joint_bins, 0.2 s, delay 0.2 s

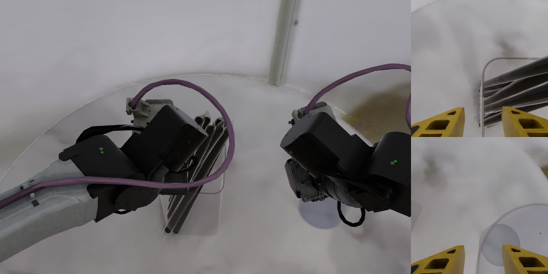R joints 50 61 50 -50 25 31, 217 -165 160, 61 5 -79, 17 -98 7, 31. L joints -57 80 65 -44 -25 -41, 247 66 173, 61 -15 -78, -17 -98 5, 31. Camera -183 52 897, 54 -7 -84, -13 -99 0

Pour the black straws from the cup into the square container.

140 120 135 122 143 131 86 129 118 140 114 122 131 87
